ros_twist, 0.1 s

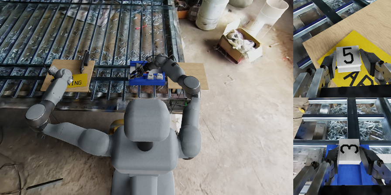R 637 122 151, -2 77 -64, 100 3 -1, 38. L 578 726 149, 37 60 -71, 85 -53 -1, 43. Camera -197 8 1206, 51 -1 -86, 2 -100 3

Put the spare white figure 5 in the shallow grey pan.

right_twist: {linear: {x: 0.004, y: -0.072, z: 0.000}, angular: {x: 0.00, y: 0.00, z: 0.00}}
right_gripper: {position: 0.000}
left_twist: {linear: {x: -0.015, y: -0.110, z: 0.083}, angular: {x: 0.00, y: 0.01, z: -0.27}}
left_gripper: {position: 0.000}
